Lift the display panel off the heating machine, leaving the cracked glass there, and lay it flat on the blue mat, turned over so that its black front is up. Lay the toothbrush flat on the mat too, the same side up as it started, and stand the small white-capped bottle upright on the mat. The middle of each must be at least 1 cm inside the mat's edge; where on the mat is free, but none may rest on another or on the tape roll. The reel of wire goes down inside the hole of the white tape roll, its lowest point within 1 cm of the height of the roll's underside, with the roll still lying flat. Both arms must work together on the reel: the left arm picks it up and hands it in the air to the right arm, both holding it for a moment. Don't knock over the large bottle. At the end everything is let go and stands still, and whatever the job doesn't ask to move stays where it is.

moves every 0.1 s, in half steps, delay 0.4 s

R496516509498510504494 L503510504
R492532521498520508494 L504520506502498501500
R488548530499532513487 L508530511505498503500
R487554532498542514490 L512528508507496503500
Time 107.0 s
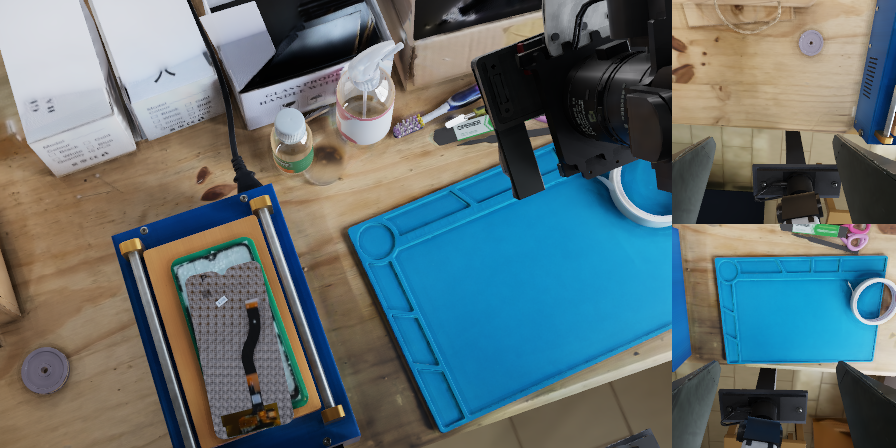C573 R535662319483587546594499535087 L409666268482589542591500541087

R486556529499548517486 L515528505509496504495
R484554530498550519491 L514534507511494505495
R482554529497552521485 L515546511511494505494
R481554531499552522490 L516554512509492504500
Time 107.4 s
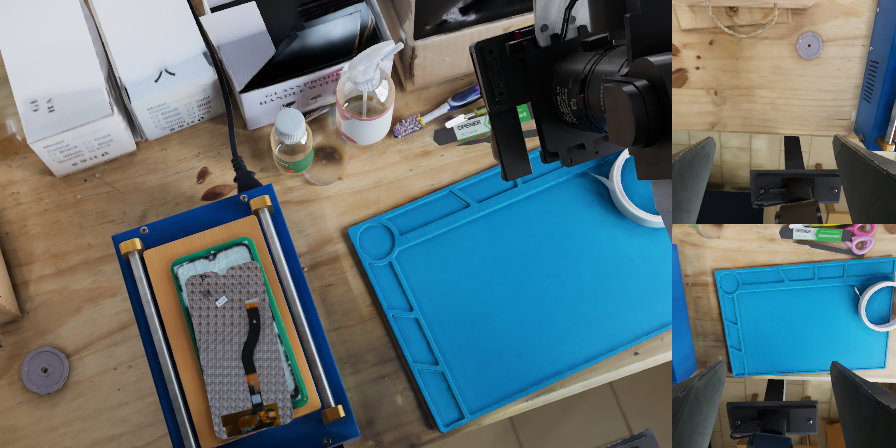C573 R534671325485588546597504524073 L409672270483589542592499540087

R480558533497552521485 L518562513509492504495
R480562533495552520490 L517566515512490503500
R480566537495554520485 L517566515512490503494
R482572538493554519491 L516566514512488503500
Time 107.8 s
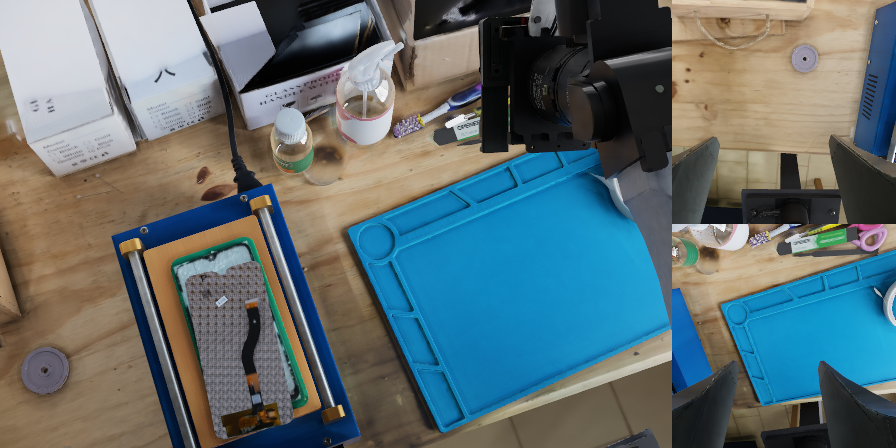C573 R533681330488587548599512503057 L411679273480586546591499541081

R482574538493554519486 L516566514511488505495
R482572538493554519490 L514568513511488505500
R482572538493554519494 L511568514511488505500
R482572538496554518500 L509568513511488505500
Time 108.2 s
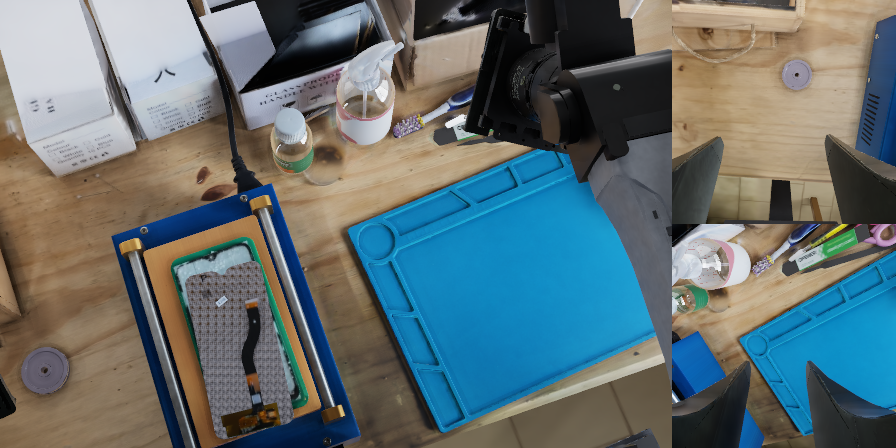C573 R530693337492587549594522476036 L414693278477583551590498543073

R482572538496554518500 L507568512511488505500
R483572536496554518500 L507570512511490505500
R486568533496552518500 L504564511509490504500
R489560528495546515500 L503560508505490503500
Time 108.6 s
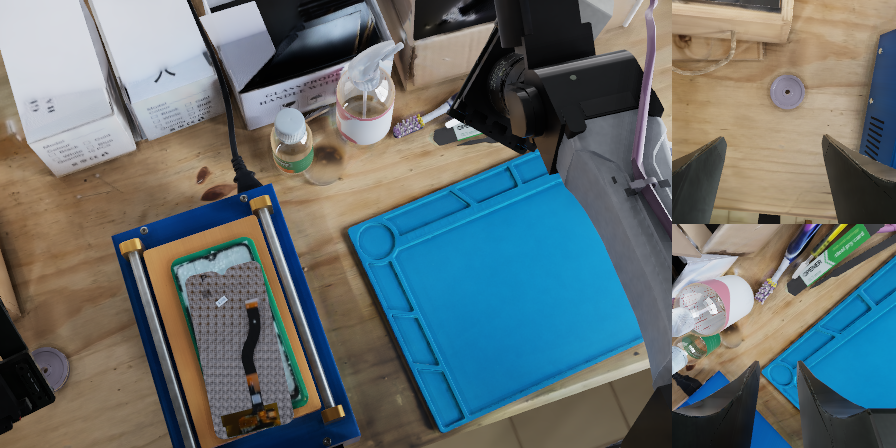C573 R528705344496588548583530452027 L417706282473579556589498546071

R491550524497540512500 L501554507504490502500
R491530518498528508500 L499536502502492501500
R493526514499522506500 L497528501502494501500
R494524513502520505500 L496524505504496502500
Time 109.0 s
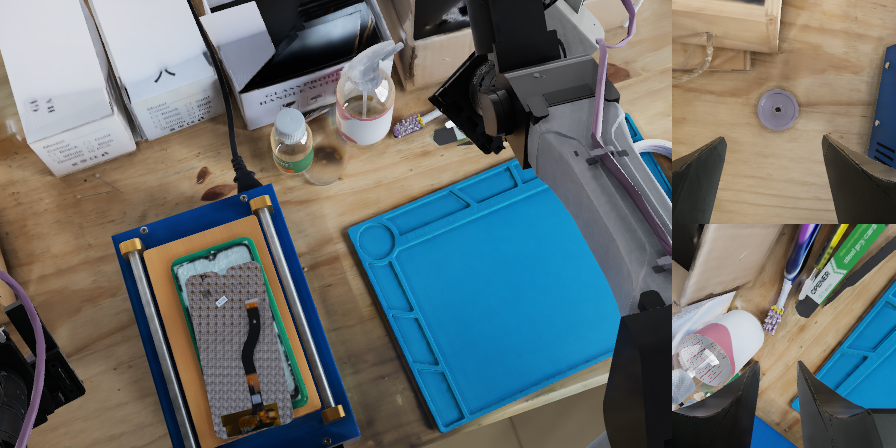C573 R527716348500589547568534435027 L418716284470574560588497548071

R494526513500518504500 L496526503
R496526509498516504500 L498526499499496502500
R496522509499514502500 L499522502
R496520509501514503500 L498520504503496504500
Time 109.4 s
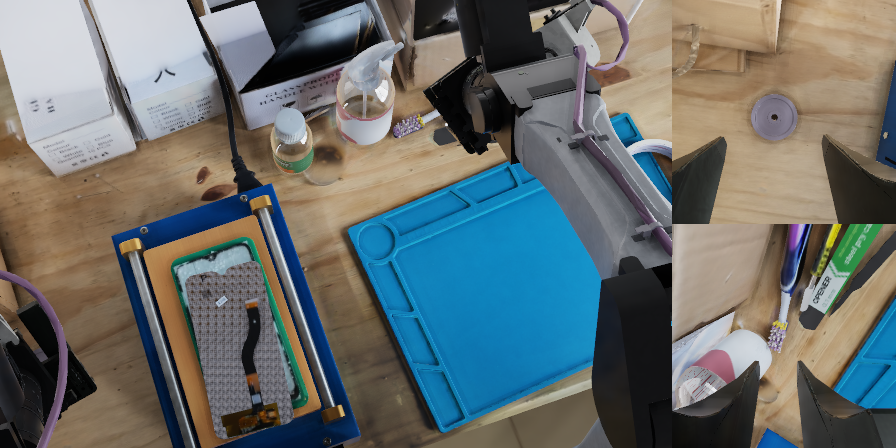C573 R526722351502589546555537425027 L418722286468572561586496551071

R496522509499514502500 L497520501
R494522508499512502500 L498520499
R495516506500508500500 L498514499
R496508505500506500500 L498508499
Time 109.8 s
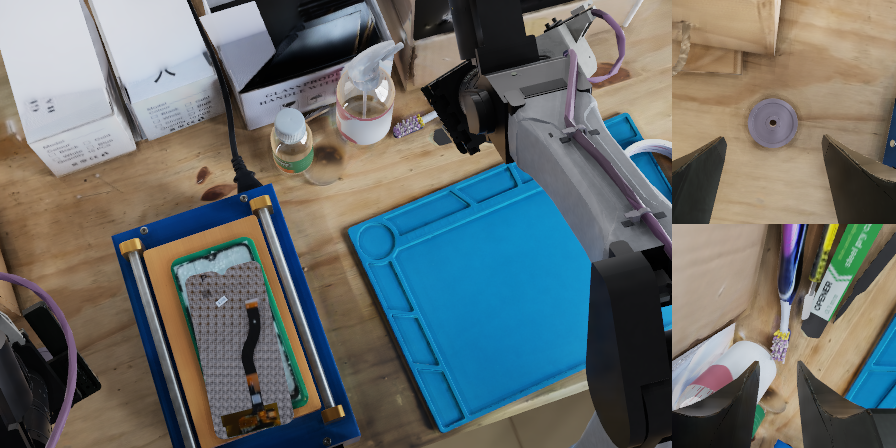C573 R526725352502589545549538422027 L418726287467572562586496551071

R498504504 L498504499
R498504504
R496504503
R498504504
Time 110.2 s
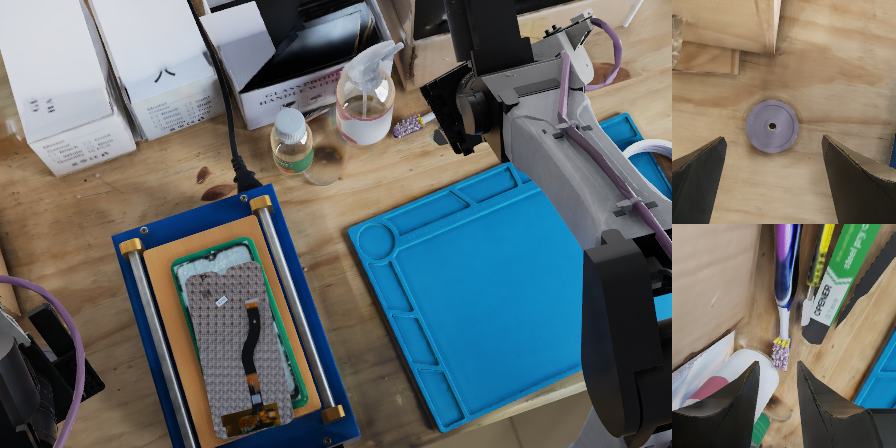C573 R525727352503590544545538419027 L418728286466572561586496551071

R496504503
R498500504
R498498504
R500496504
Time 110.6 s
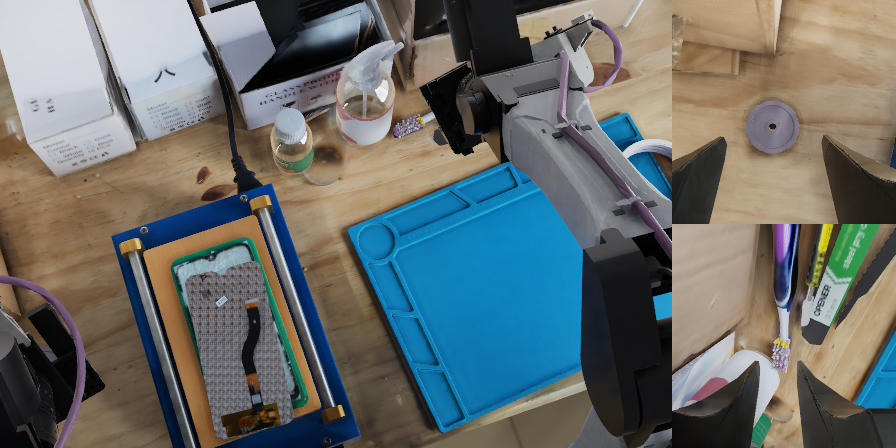C573 R525728352504590543545537419027 L418728286466571561585496552071

R498496504
R498496504
R498496504
R498512510498500499500 L498516504496500498500
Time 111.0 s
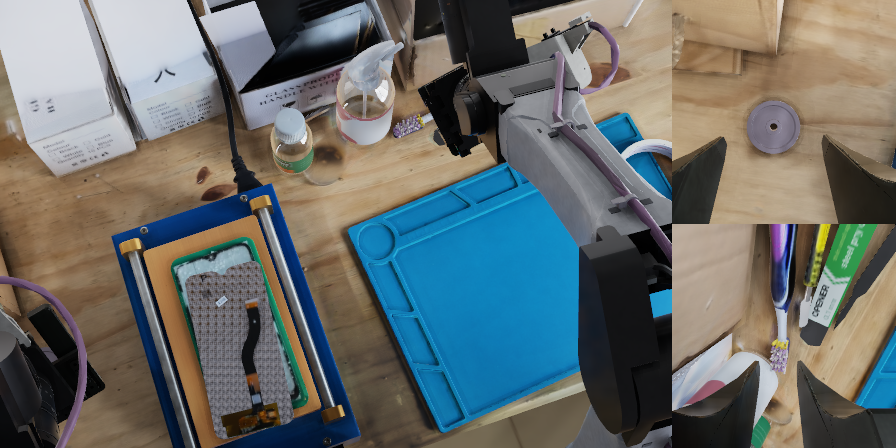C573 R525728352504590543544537418027 L418728286465571561585497552071

R495524515496502498500 L495528506491498496500
R493530519 L495534506488498497500
R492520521498502499500 L493522510493498497500
R494508522 L490506517496500498500
R494504522500502500500 L490498522
R494504517 L491494524500500500500
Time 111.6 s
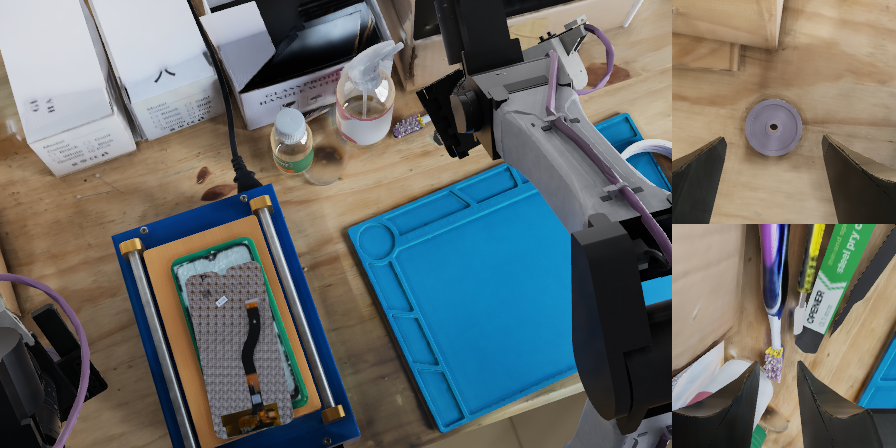C573 R525733353506592540544533417027 L418734286467576556585498553071

R495504515500502500500 L491496524
R496506514498502499500 L489496524500500500500
R496506514 L491500518
R498504508 L491498514
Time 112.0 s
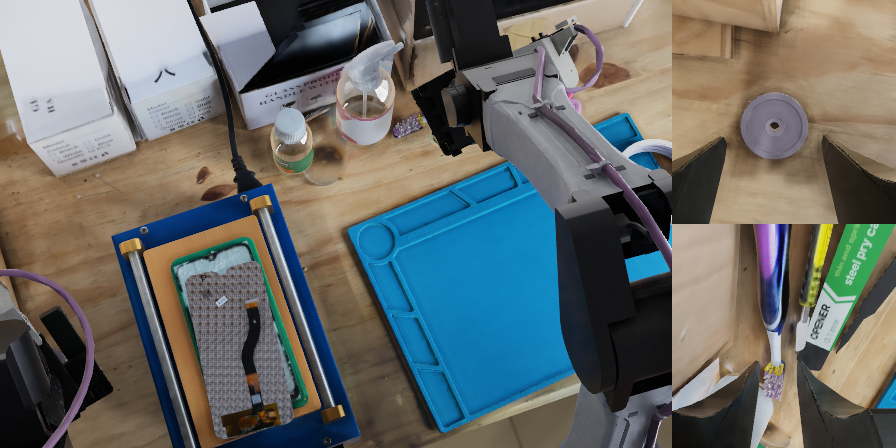C573 R524736355507592539544532416027 L418738285468579553585500553071

R499500506 L494498508
L495498506
L495498506
L495498506
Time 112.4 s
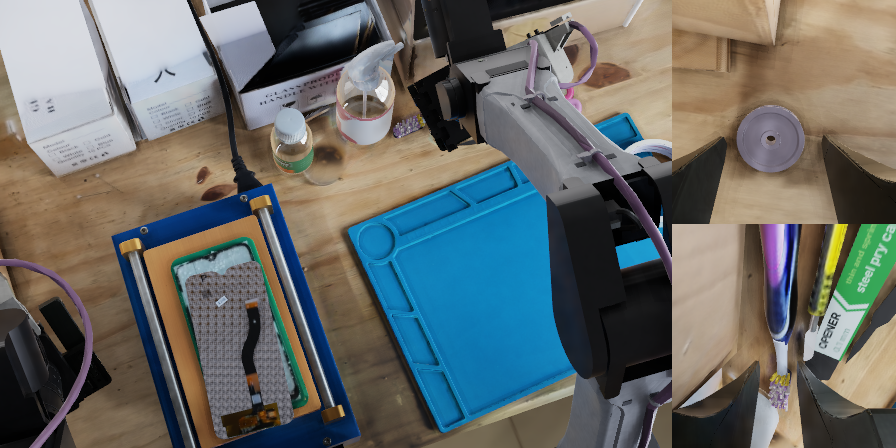C573 R524737356507592538543531416027 L417738288468578553585499553071

L496498505
L496498505
L495498502
R500500500500500500473 L496498500498500499466
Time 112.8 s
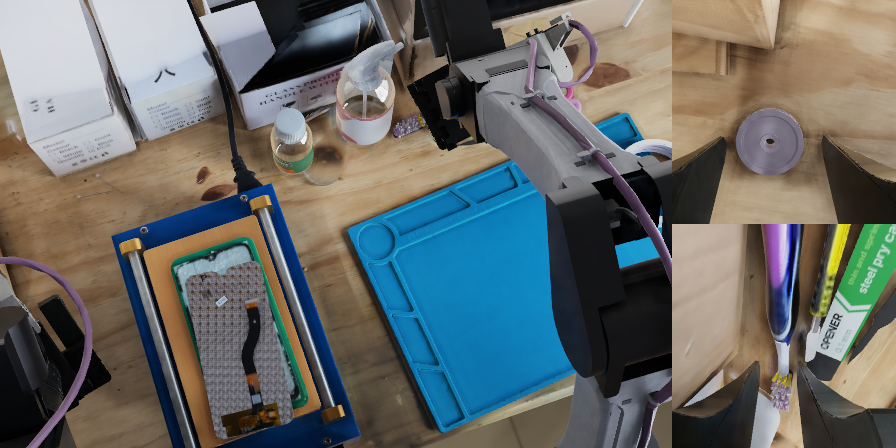C573 R524737357507592538543532416027 L417738288468578553585499553071

R501500498500500500473 L496498498498500499466
R500498500500500500489 L497498501500500500481
R500498500500500500491 L497498501500500500490
R500498500500500500491 L500498500500500500490
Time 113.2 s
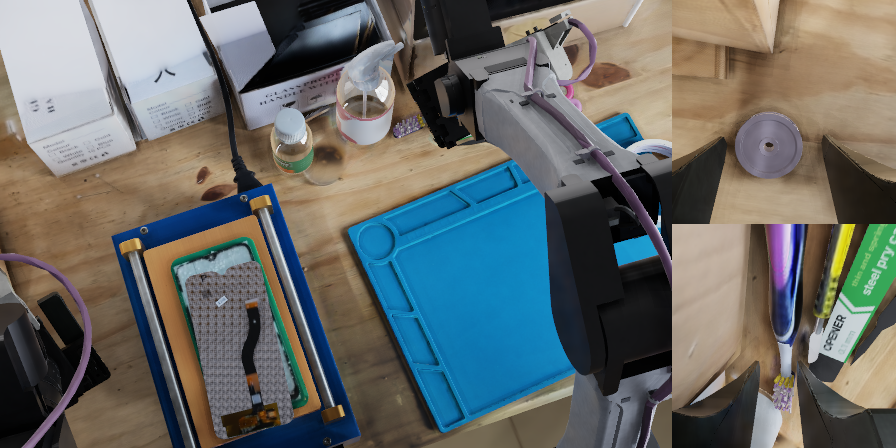C573 R524738357507592538543531415011 L417738289468579553585499553056

R500498500500500500491 L500498500500500500491
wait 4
R500476500505500503491 L499476502508500502490
R499456502510500502491 L499450502517500506490
R506430496514498504491 L503420504519500498490
R512404493518494504491 L507402503518502491490
R531424472516484503491 L520408514510502478490
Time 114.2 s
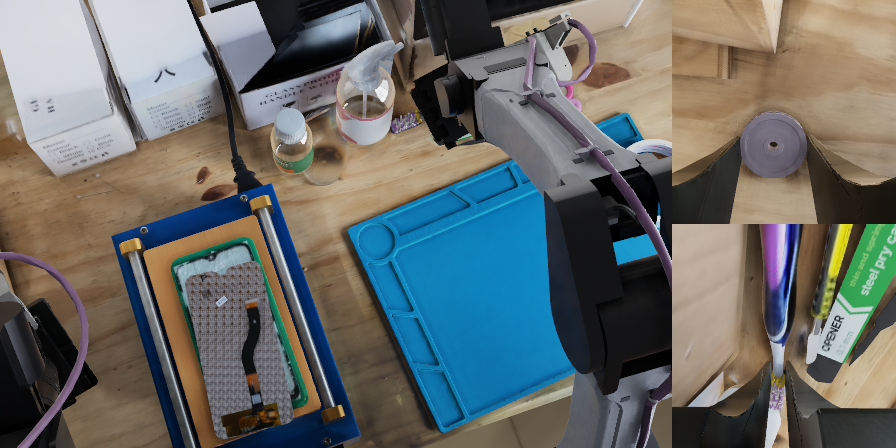C573 R524738357507592537543531415010 L417738288468579552585500553047

R549466448507474499491 L532408531510502469490
R557506434497468496491 L537420533509502467490
R558522428494464495491 L546430533508502464490
R550518426497458496491 L555436533504502462490
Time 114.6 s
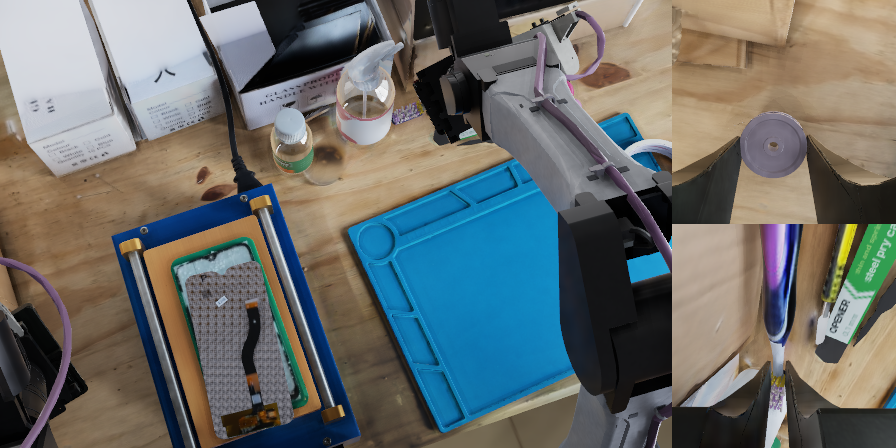C573 R524727357505589544544538419010 L417728286470580552584497554047

R543510432499458497491 L555446533502502463490
R542506429501456498491 L562452533501500461490
R542506425501456498491 L569454532498502457490
R538504425501458498491 L568456530499502460490
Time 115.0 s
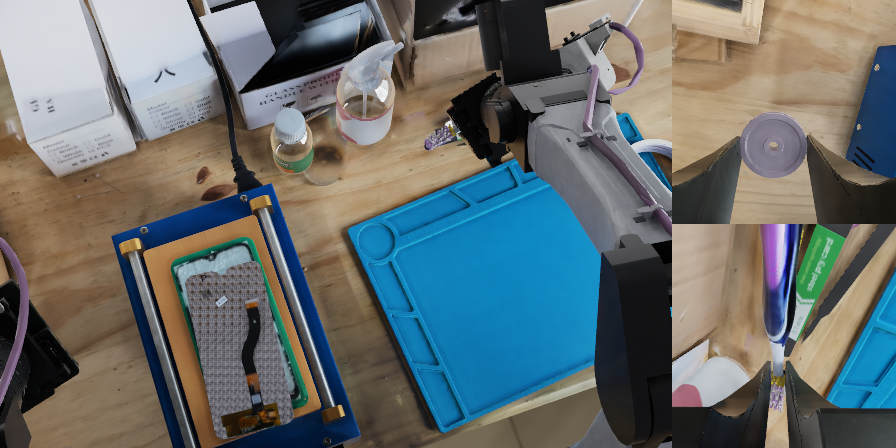C573 R534730347502591542555534424010 L422717288483585550583485553047

R536500424503456499491 L573456532499502460490
R533500420504454500491 L579456530497502459490
R532500422504456502491 L574458530497502459490
R528496418504454502491 L576458531497502459490
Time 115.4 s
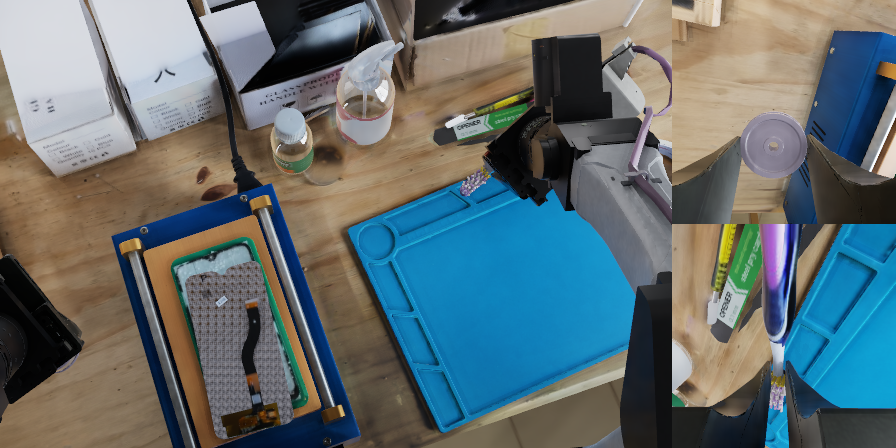C573 R542732337497592540568531433010 L429711291499589545579473555047

R526494413502454501491 L579458529496502456490
R519492416504456500491 L578460528495502458490
R518486420508454502491 L580460527495502458490
R516486415508452502491 L582458528494502457490
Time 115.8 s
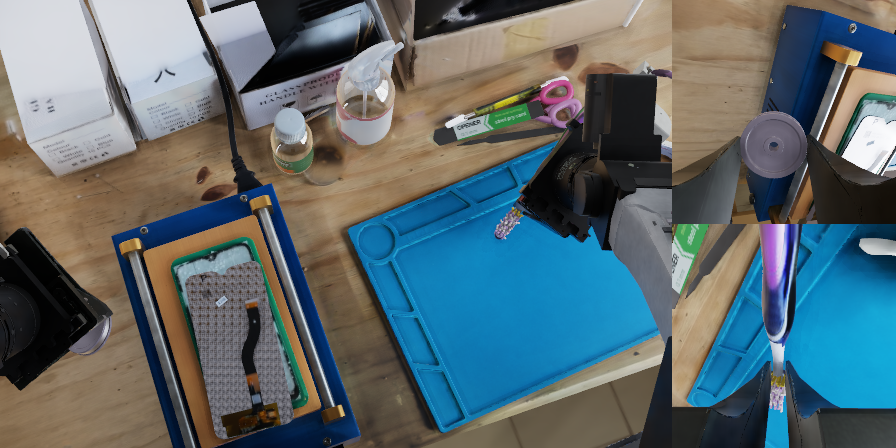C573 R548732326491592538578530446010 L437706294514590540574463557047

R513486420508456502491 L579460524494502457490
R509498420511452501491 L584460524493500455490
R506510417513450501491 L590456525490500451490
R501514428510456502491 L581460520492502456490
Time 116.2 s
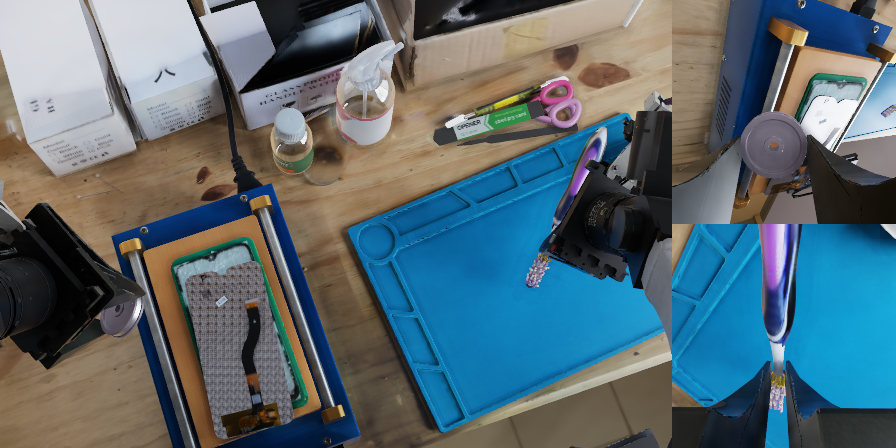C573 R553729313486592535587529460010 L447701297531588535567453558047

R494536457501466507491 L585458522491502454490
R489560481492478512491 L592454521488502450490
R485558484490486513491 L578460517491502458490
R485536480492492512491 L584460515488502455490
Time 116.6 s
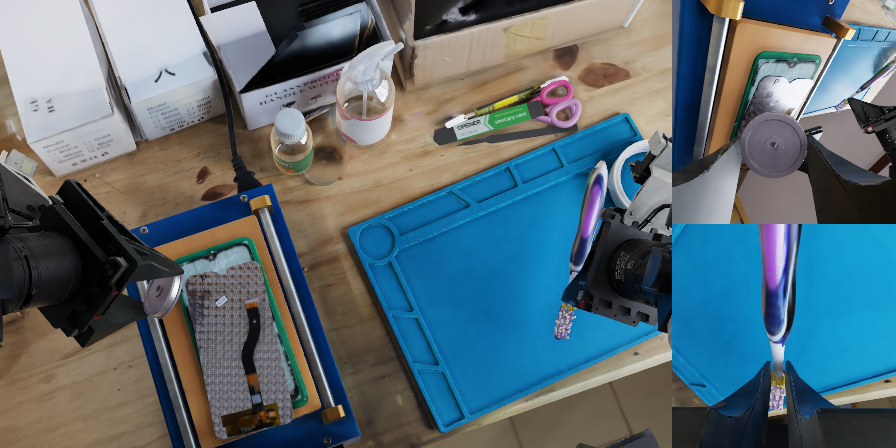C573 R556729301480592534593528477010 L458697300547583531557445561047

R488512488500494509491 L587454517485502451490
R488508492503496508491 L575460515487502456490
R488508492503496508491 L581458516486504454490
R490506493503498508491 L586452519486502449490
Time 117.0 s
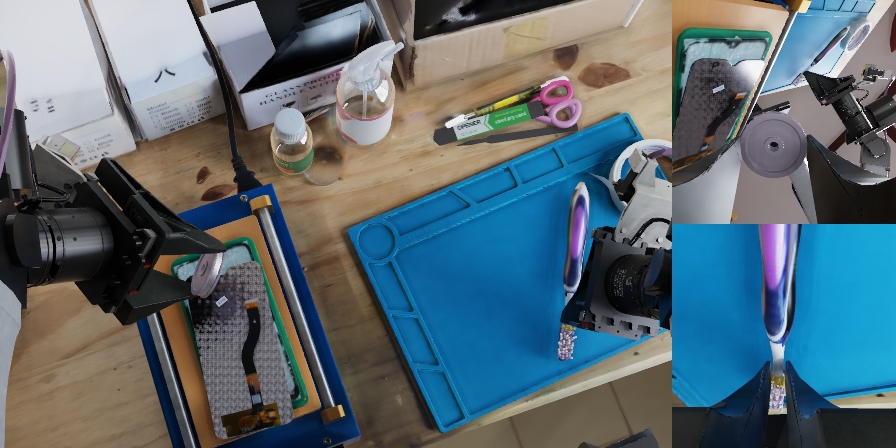C573 R556736299476593527594529483010 L467693303561574527547439563047

R491506491502498505491 L575458515489504457490
R492504494 L577456510484504455490
R495502496 L579454515483504452490
R495500496501498503525 L577456514482504454490
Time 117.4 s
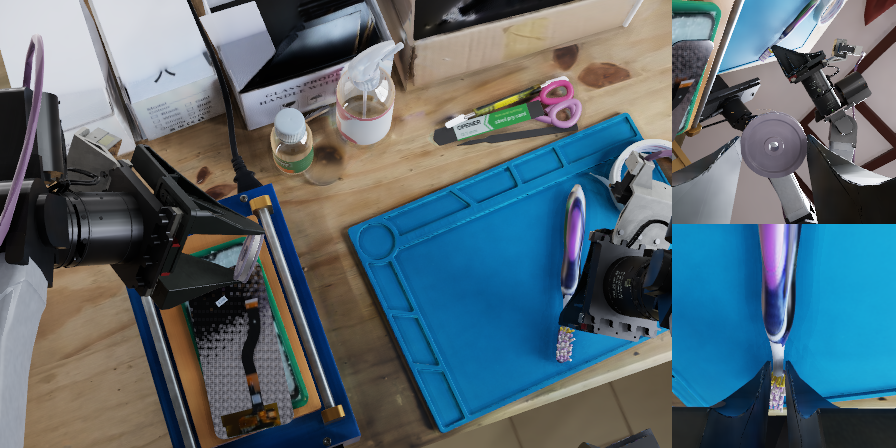C573 R556736299474593527594531484010 L478689306574563522536434566047

R497500496501500503525 L573460505480504458490
R499476497508500497519 L557466500479504464490
R512458499512502488500 L545478493477504469490
R502432505521500492505 L533490487478504476490
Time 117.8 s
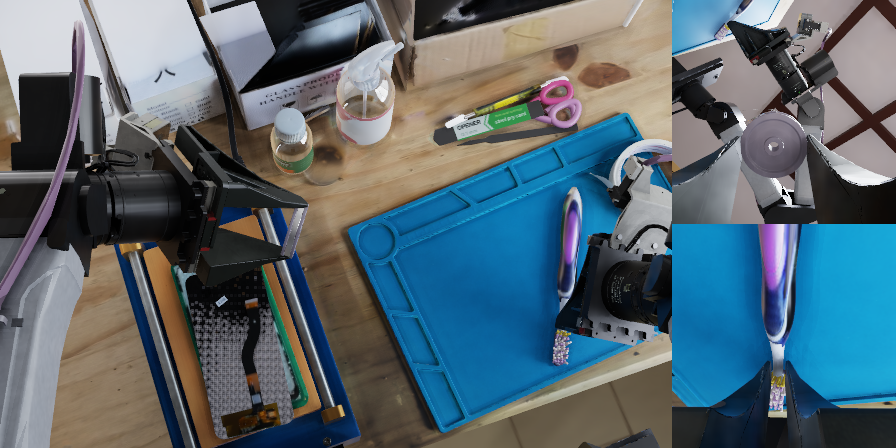C573 R555737299473592528593532485014 L489685310585549520524431568047

R492420516529498498505 L522498486481504484490
R493434523526498501500 L518500486485506489490
R473432534529496509508 L518500486489506490490
R453432538530494516508 L517500488492506489490
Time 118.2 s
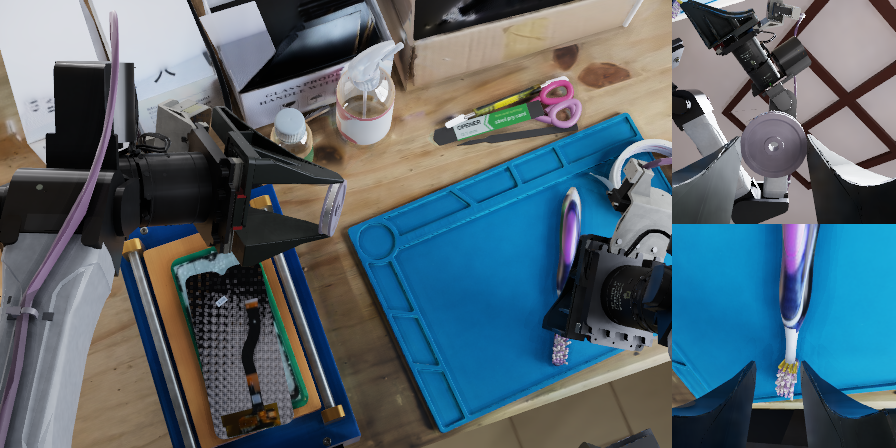C573 R553732297472590532593534487035 L495680312590539519515431570047

R451436534527496517500 L517500488492506489490
R439434535527494524508 L512502488493506492490
R431434534527492528507 L508502493495504496490
R436440527523494526500 L502502496
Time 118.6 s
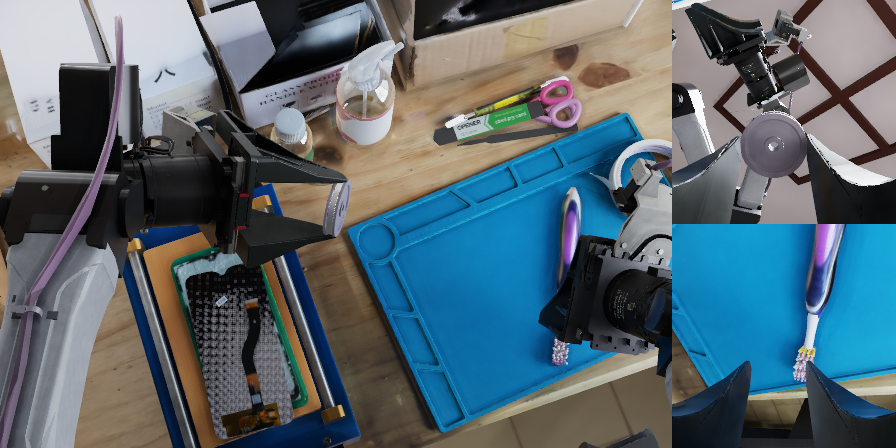C573 R550724298469585543593537494045 L495680312591538517514433573047

R431442520519492529508
R425444518519490531508
R432454512513492528505
R431452505511490529507
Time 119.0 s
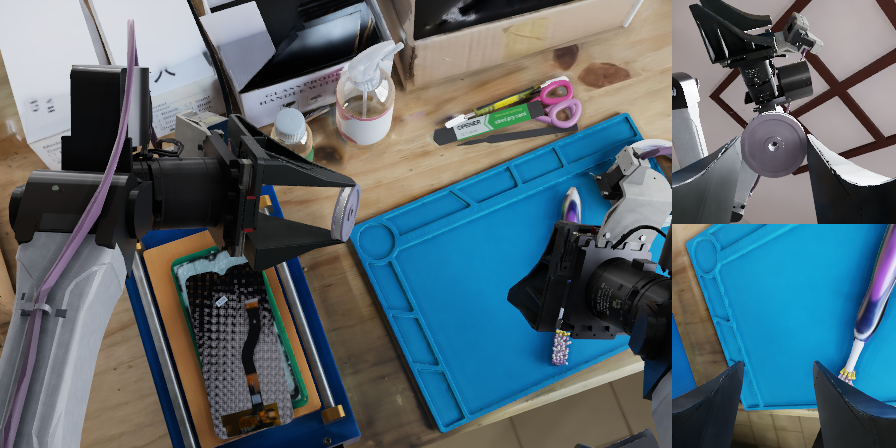C573 R541715303459574554589545506051 L497680311593535514514434574047

R427450505510488531507
R436454505507488528500
R436452501506486529507
R433446502508484530507
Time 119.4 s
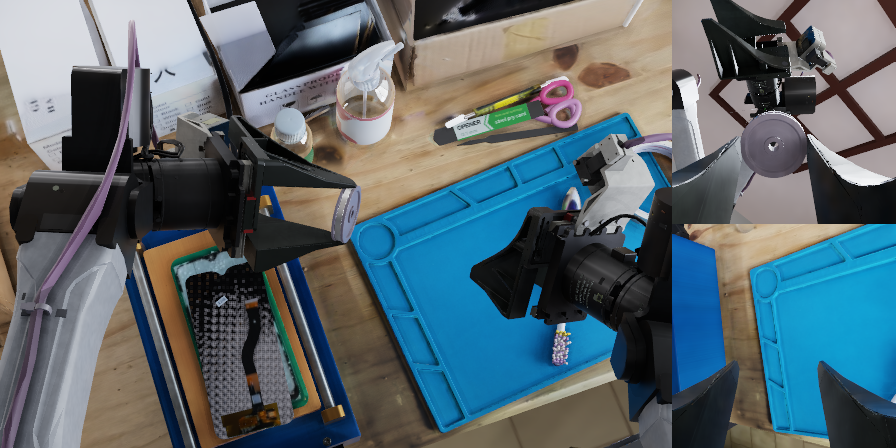C573 R532708306448561559583553518062 L497680310593535514513434574047

R441450499505486527500
R443444493503484526500
R443434493507482528500
R450438494506482525500
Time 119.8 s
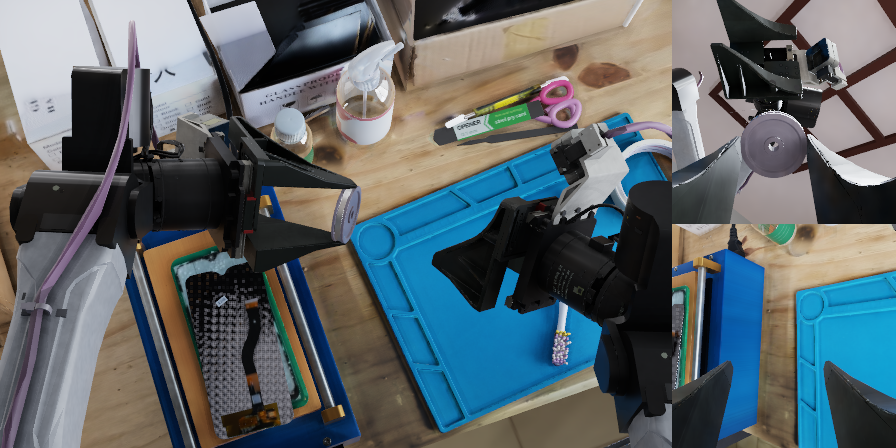C573 R522700309435547560573560532072 L497680310593535514513435574047

R459432489504480524500
R468428489505480522500
R468418492509480522500
R474424494509484518500
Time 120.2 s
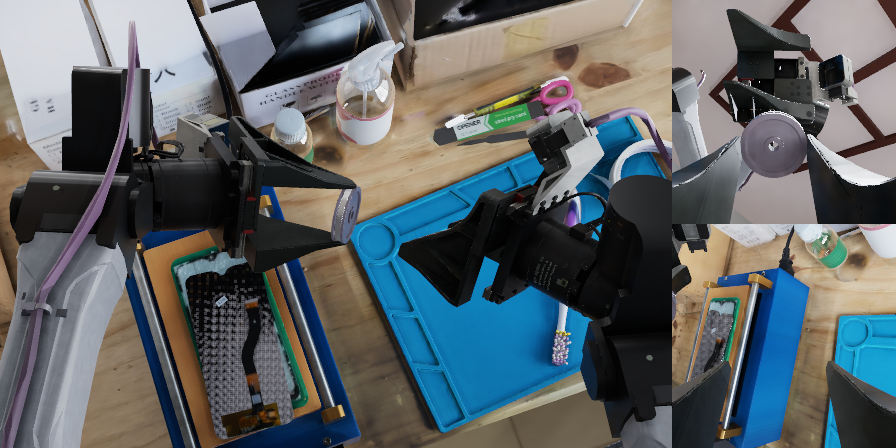C573 R514692309425535556562566542072 L497680310593535514514434574047

R477430493508484517500
R478438494507484514500
R480440495507486512500
R482444496506488511500
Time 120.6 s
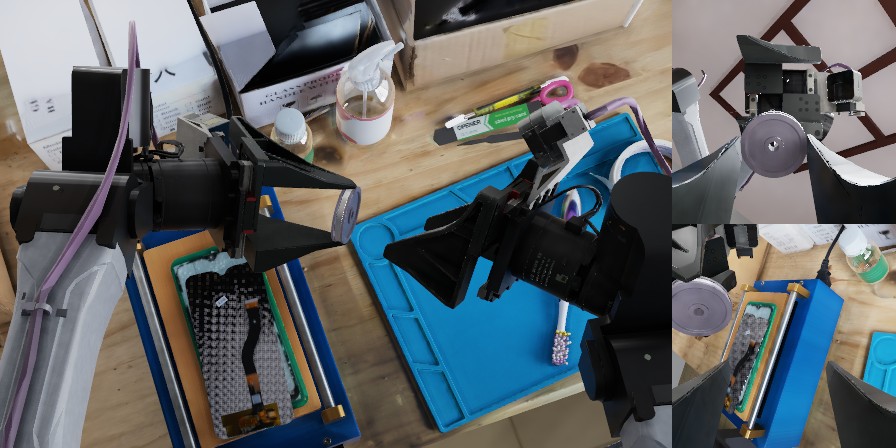C573 R510685307418526551552569550072 L497680310593535514514434574047

R484448497506490510500
R484450497506490510500
R485448499506490510500
R485450499505490509500
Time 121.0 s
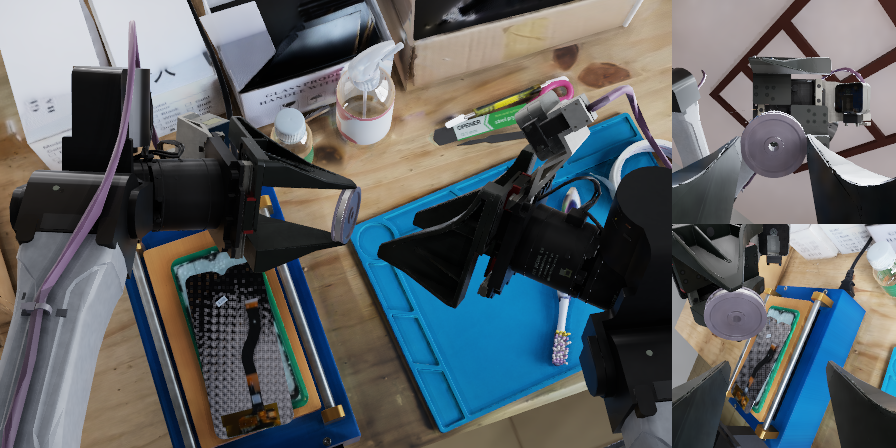C573 R508681306414520546546571554072 L497680310593535514514434574047

R487456499503492508500
R489462499504494506500
R491464500505496504500
R492468503
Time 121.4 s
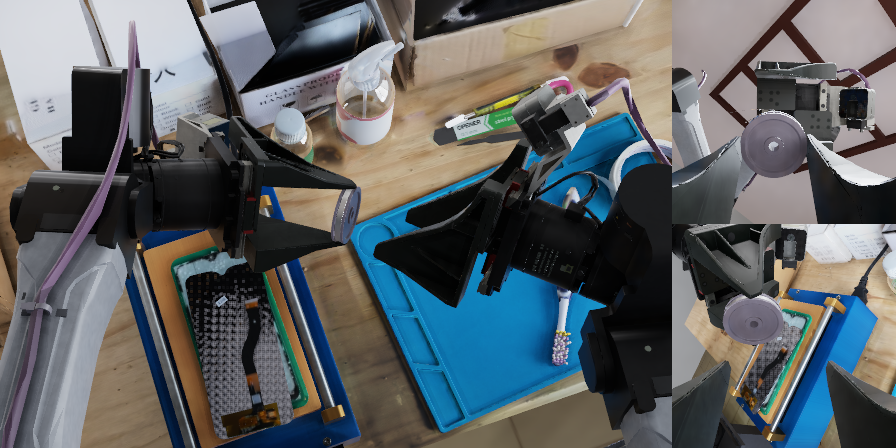C573 R507678306411516543541571557072 L497680310593535514514434574047

R492468503
R492468503
R495474502
R496486503
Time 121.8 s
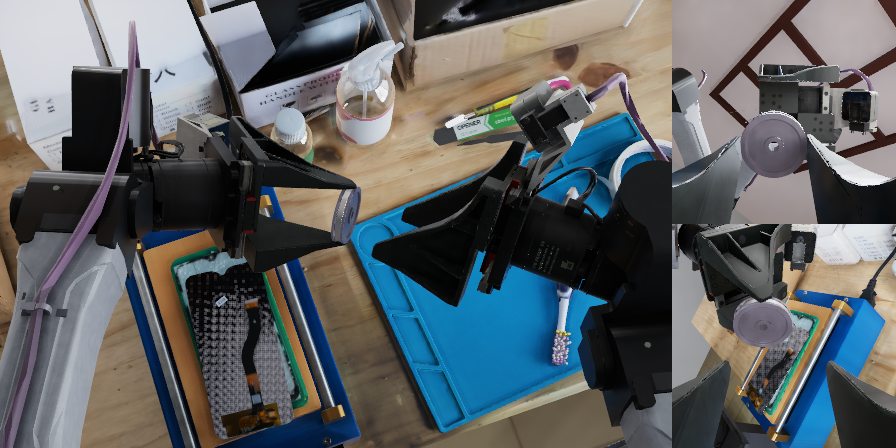C573 R507677306410515542539571558072 L497680310593535514514434574047

R499494502
hold
hold
hold
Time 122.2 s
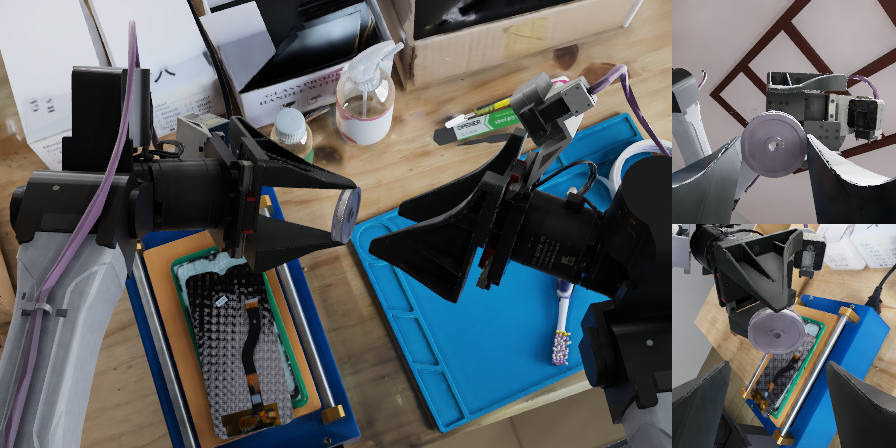C573 R506673306410513541538571560072 L497680310593535514514434574047

hold
hold
R487504505496496500500
R476506509494492499500
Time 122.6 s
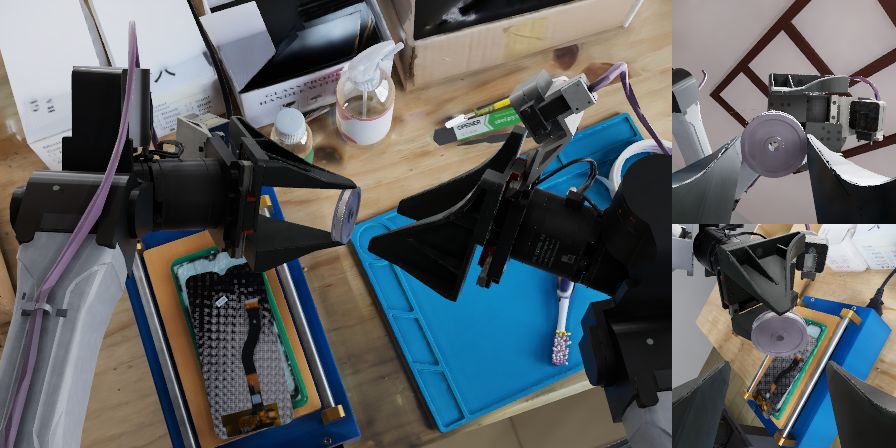C573 R506673306410513541537571560072 L497680310593535514514434574047

R473504511496492500500
R476506513496494500500
R481506511496496500500
R484502510
R485504508496498500500
R485504508
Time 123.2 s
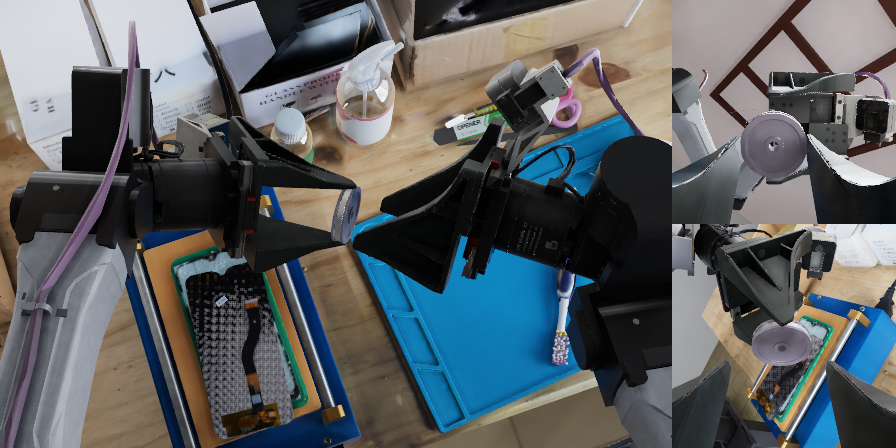C573 R501674307407514535534573559072 L497680310593535514514434574047

R484504510496498500500
R491502509
R497500507
R500500504
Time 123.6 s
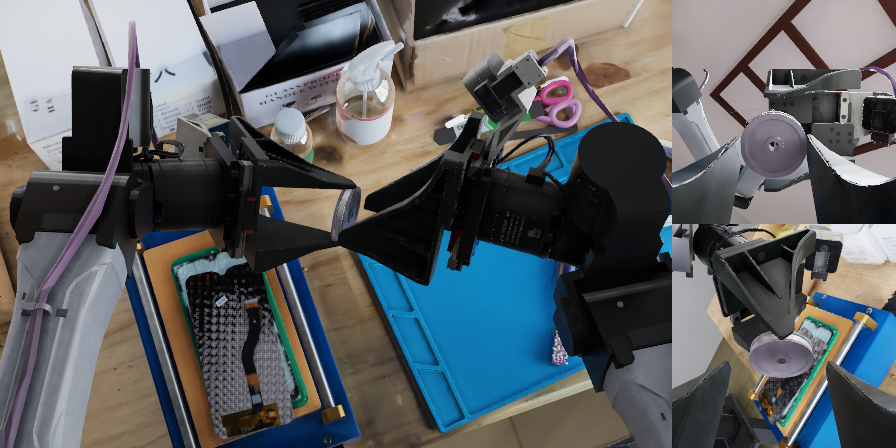C573 R498674308406515532532574559072 L497680310593535514514434574047

R500500504
hold
hold
hold
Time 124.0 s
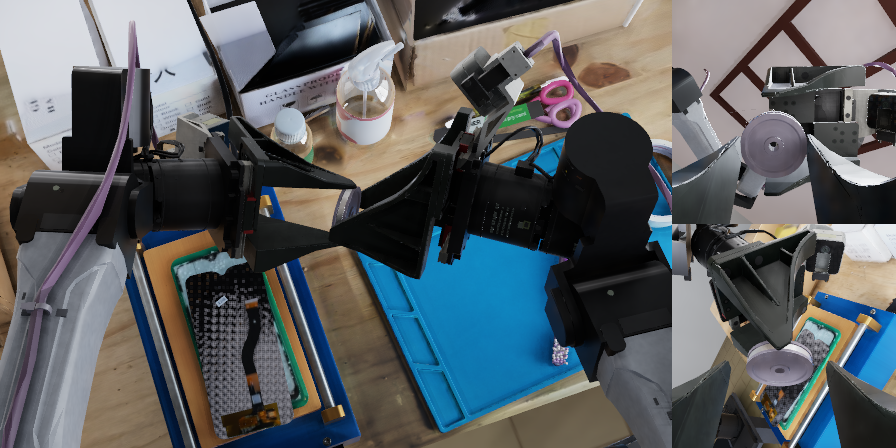C573 R497674309406515531531575558072 L497680310593535514514434574047

hold
R499500502501500498464
R500500500501500498464
R500500500500500500480
R499500497500500500490
R499500497500500500490
R499500497500500500490
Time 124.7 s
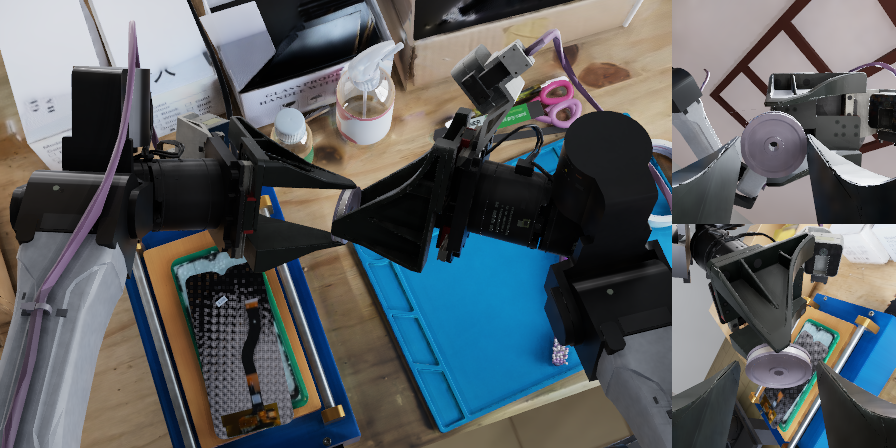C573 R497675309406516532532575558047 L497680310593535514514434574047

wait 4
L500500500500500500521
L502500501500500500521
L502500501500500500514
hold
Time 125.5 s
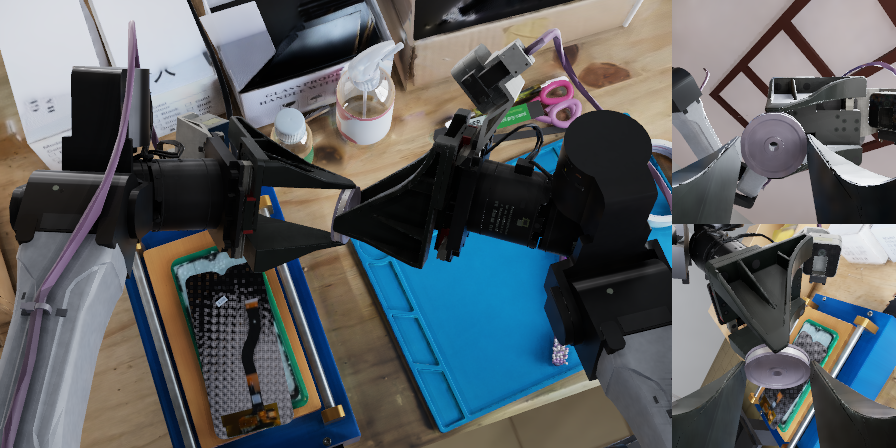C573 R497675309407516532532575558047 L497680310593535514514434574047

hold
R504502502
R526500497503508499490 L482496500500494500500
R549496490507514499490 L463494503500488500500
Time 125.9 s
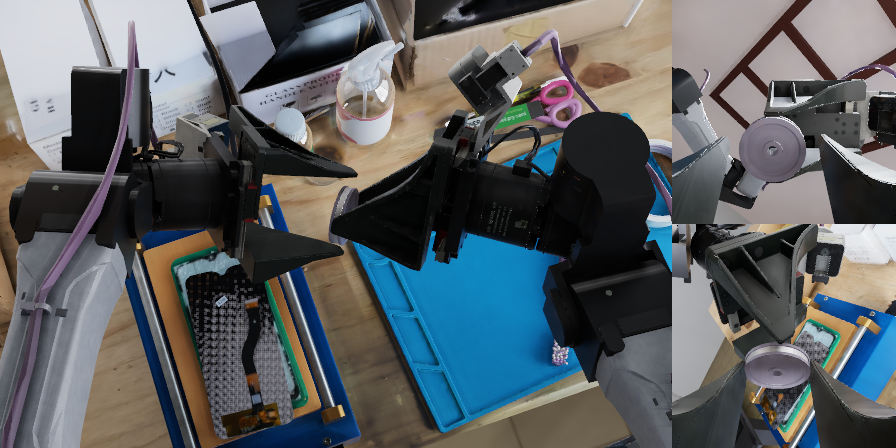C573 R497674309406515531532575558047 L497681310592535514514434574066

R572502498506522492490 L454494498502492510500
R581520507501526483490 L444486496509498519500
R558526514501518483490 L458478500519502520500
R552516531508516479490 L466486502531508523505
R556512546509520476490 L468502494524510529505
R551512551511518476490 L469504494521510525500
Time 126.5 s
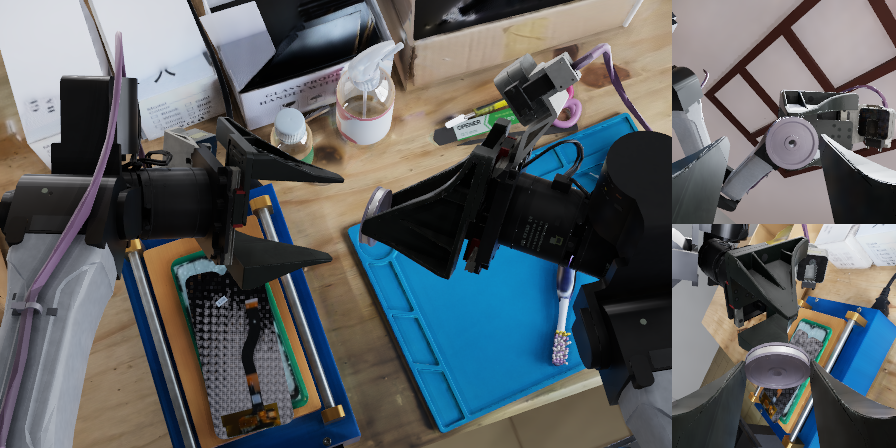C573 R507674308412520543542575551047 L492683308591540513514443581066

R553524556508520473490 L469506496524512529500
R559530559504520469490 L468510489523512531500
R552526553502518472490 L470508493522510528500
R558528556502518468490 L470510488521512530506
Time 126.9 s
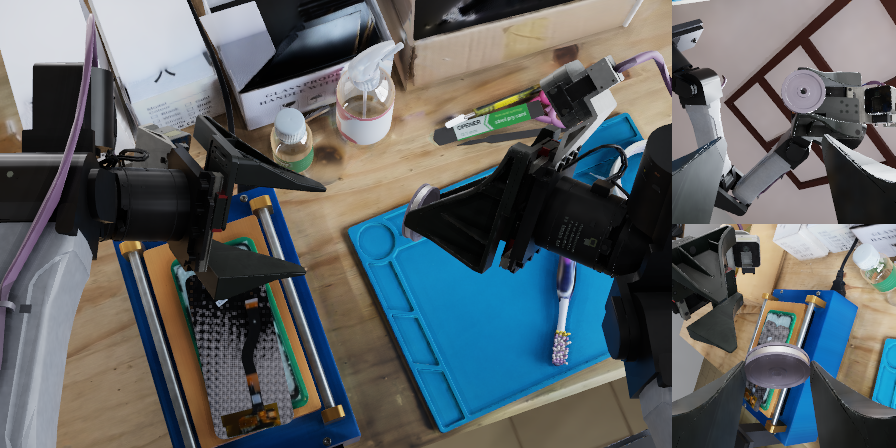C573 R515677312419529551554572544047 L489681306586549512524439575071

R561532558500518467490 L470506484520512532506
R556530551501514470490 L475502488519510529500
R561534549497514468490 L476500484519512529500
R567536549495514464490 L477498478520514532500
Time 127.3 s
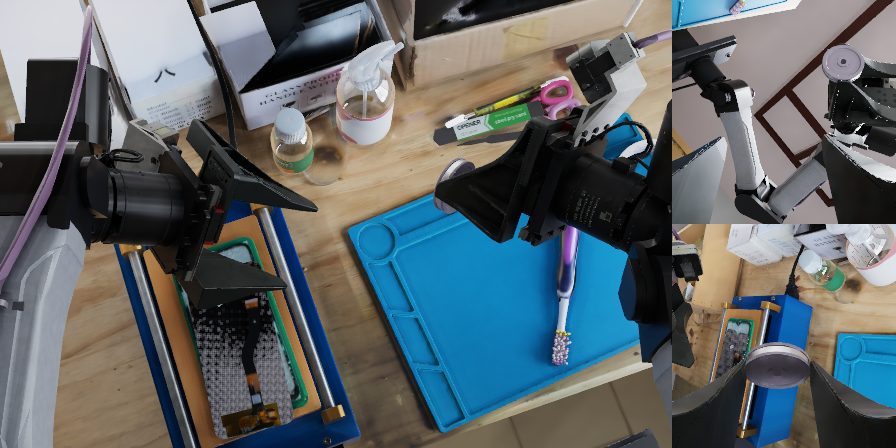C573 R521681318428540557565566537047 L486684304581558510536439571072

R560530546497512468490 L481492480520514527500
R565536544494510466490 L482490476521516530506
R573540541490510464490 L482486472525516532506
R566534538491508467490 L482480476524514529500
